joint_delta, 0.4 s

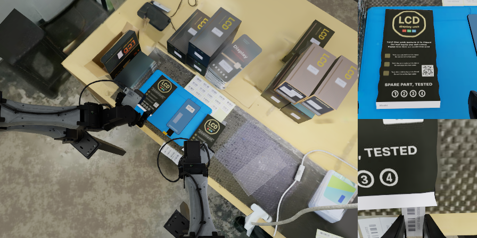R joints 40 91 46 -38 5 39, 214 -151 14, 14 0 -99, 1 -100 0, 18. L joints -45 68 30 -14 -29 -35, 265 164 95, 73 -3 -68, -1 -100 4, 97. Camera 153 -111 924, 19 14 -97, 63 -78 1

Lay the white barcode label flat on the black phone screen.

R503477620345499503494 L475450516377486470501
